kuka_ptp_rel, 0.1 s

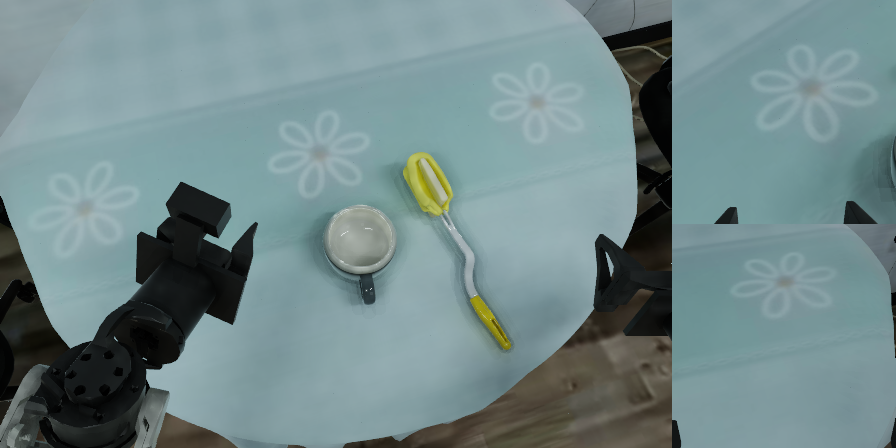R joints 30 -3 -2 125 -3 -27 1, 446 -243 151, 92 0 -38, 0 -100 0, 89. L joints -25 20 -3 -125 1 35 12, 467 201 162, 84 -26 -48, -38 -91 -17, 42. Camera 285 83 588, 39 1 -92, 0 -100 -1

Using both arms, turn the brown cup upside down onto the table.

R: GRIP(88.8)
L: PTP_REL {A1 3.80, A2 3.89, A3 -3.24, A4 1.21, A5 -0.92, A6 1.45, A7 4.19}
L: GRIP(43.6)
